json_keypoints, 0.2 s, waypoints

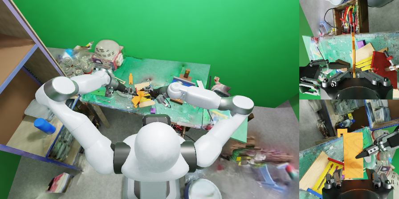R 476 57 225, 34 69 -64, 42 50 76, 60. L 462 96 224, 2 -68 -73, 34 69 -64, 6. Camera -128 30 1247, 48 -2 -88, -2 -100 1
{"right": {"points": [435.1, -25.1, 302.5, 459.3, 37.1, 195.1, 492.5, 77.4, 255.7]}, "left": {"points": [460.5, 178.2, 311.5, 466.9, 105.1, 215.6, 458.1, 87.3, 232.1]}}

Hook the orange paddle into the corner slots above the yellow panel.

{"right": {"points": [423.9, -46.9, 319.5, 448.8, 16.3, 213.4, 480.4, 54.8, 271.3]}, "left": {"points": [460.7, 178.0, 311.8, 466.1, 103.0, 217.8, 459.3, 89.2, 230.5]}}
